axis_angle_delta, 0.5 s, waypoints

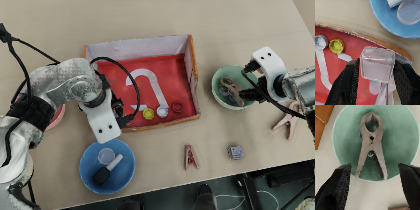R 355 -261 99, 40 24 -88, 42 -91 -5, 53. L 309 85 115, -9 -18 -98, -28 95 -15, 36. Camera 90 3 665, 41 -4 -91, -11 -99 0

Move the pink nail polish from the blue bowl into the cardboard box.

right position: 0.0 0.0 0.0; rotation: 0.01 0.99 -0.11 0.1; gripper: 5.4
left position: 4.6 -1.5 -5.5; rotation: 0.07 -0.06 1.00 28.1; gripper: 0.0
